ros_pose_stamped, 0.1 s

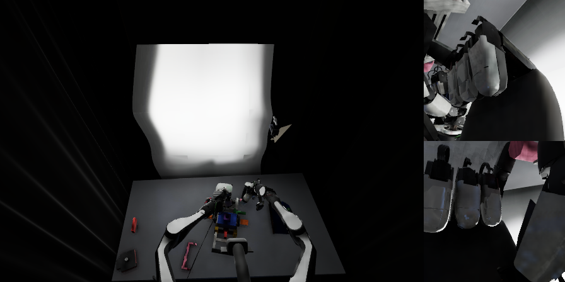R 567 -145 28, -19 75 -63, -87 17 46, 25, tips 30 101 75, 33 49 80, 25 75 10, 40 75 -2, 55 74 -17. L 554 -60 43, -18 -69 -70, 98 -13 -11, 7, tips 36 -89 66, 34 -55 68, 16 -73 11, 31 -72 -3, 44 -72 -18. Camera -56 55 1193, 70 -2 -71, -4 -100 -2
right_pose: {position: {x: 0.5668, y: -0.1446, z: 0.0277}, orientation: {x: -0.500, y: 0.752, z: 0.404, w: 0.145}}
right_gripper: {position: 0.0252}
right_thumb: {thumb_x: 0.0302, thumb_y: 0.1013, thumb_z: 0.0750}
right_index: {index_x: 0.0329, index_y: 0.0493, index_z: 0.0796}
right_middle: {middle_x: 0.0248, middle_y: 0.0748, middle_z: 0.0099}
right_ring: {ring_x: 0.0401, ring_y: 0.0747, ring_z: -0.0016}
right_little: {little_x: 0.0551, little_y: 0.0742, little_z: -0.0175}
left_pose: {position: {x: 0.5540, y: -0.0601, z: 0.0428}, orientation: {x: 0.680, y: 0.623, z: -0.324, w: 0.213}}
left_gripper: {position: 0.0070}
left_thumb: {thumb_x: 0.0357, thumb_y: -0.0895, thumb_z: 0.0661}
left_index: {index_x: 0.0343, index_y: -0.0547, index_z: 0.0679}
left_middle: {middle_x: 0.0162, middle_y: -0.0727, middle_z: 0.0109}
left_ring: {ring_x: 0.0305, ring_y: -0.0724, ring_z: -0.0035}
left_little: {little_x: 0.0439, little_y: -0.0719, little_z: -0.0178}

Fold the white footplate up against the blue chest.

right_pose: {position: {x: 0.5668, y: -0.1449, z: 0.0275}, orientation: {x: -0.500, y: 0.752, z: 0.404, w: 0.145}}
right_gripper: {position: 0.0274}
right_thumb: {thumb_x: 0.0303, thumb_y: 0.1006, thumb_z: 0.0749}
right_index: {index_x: 0.0329, index_y: 0.0499, index_z: 0.0794}
left_pose: {position: {x: 0.5552, y: -0.0577, z: 0.0427}, orientation: {x: 0.676, y: 0.624, z: -0.327, w: 0.215}}
left_gripper: {position: 0.0000}
left_thumb: {thumb_x: 0.0356, thumb_y: -0.0897, thumb_z: 0.0662}
left_index: {index_x: 0.0343, index_y: -0.0539, index_z: 0.0682}
